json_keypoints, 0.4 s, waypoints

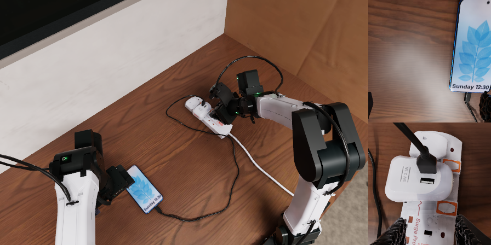R 432 -395 68, 63 16 -76, 20 -98 -4, 39. L 400 50 115, -2 1 -100, 2 -100 -1, 89. Camera 144 -3 784, 39 -33 -86, -66 -75 -1
{"right": {"points": [356.3, -414.6, 158.9, 426.0, -365.9, 69.2, 438.0, -423.8, 66.6]}, "left": {"points": [401.6, 49.4, 235.3, 400.7, -4.4, 114.9, 398.8, 104.9, 115.8]}}

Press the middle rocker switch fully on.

{"right": {"points": [338.4, -426.3, 174.8, 410.6, -375.8, 87.0, 424.2, -439.7, 85.8]}, "left": {"points": [401.7, 49.3, 235.3, 400.6, -4.6, 114.8, 398.8, 105.1, 115.7]}}
